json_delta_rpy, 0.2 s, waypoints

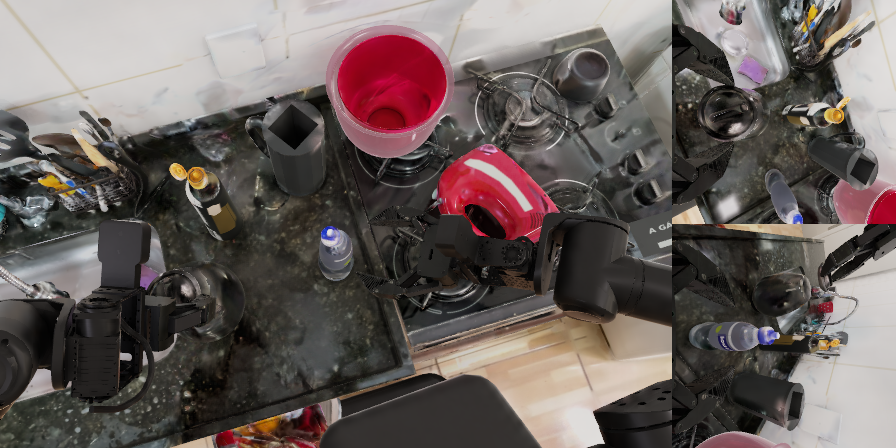R 369 -55 296, 46 75 -46, 85 -52 0, 82. L 359 228 359, 36 -13 -92, -35 -94 0, 79. Camera 156 45 1170, 28 -8 -95, -28 -96 0

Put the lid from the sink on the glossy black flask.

{"right": {"position": {"x": 0.0, "y": 0.0, "z": -0.1}, "grip": 0.86}, "left": {"position": {"x": 16.8, "y": -7.6, "z": -10.6}, "rotation": {"roll": -0.1, "pitch": 0.2, "yaw": -0.1}, "grip": 0.40}}
